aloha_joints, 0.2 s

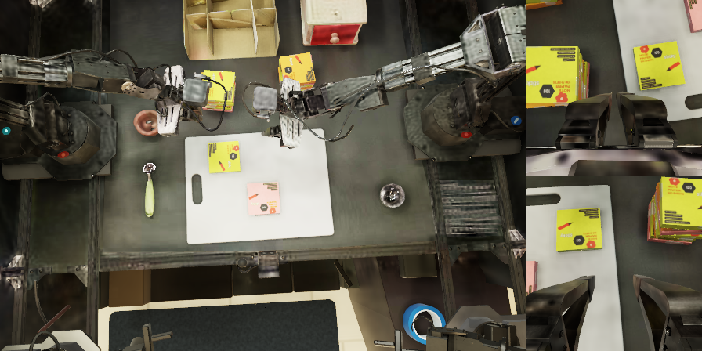R joints 2 5 30 -14 18 18, -5 -8 97, 5 60 -80, 100 -6 2, 40. L joints 9 -18 52 -18 26 30, 26 149 95, -5 -52 -85, -99 13 -2, 4. Camera -312 13 1002, 20 -1 -98, -5 -100 0
[0.154, -0.307, 0.900, -0.310, 0.453, 0.531, 0.07, 0.034, 0.094, 0.522, -0.252, 0.314, 0.317, 0.70]

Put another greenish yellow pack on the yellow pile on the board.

[0.475, -0.297, 0.920, -0.587, 0.576, 1.026, 0.06, -0.128, 0.162, 0.465, 0.008, 0.284, -0.008, 0.69]
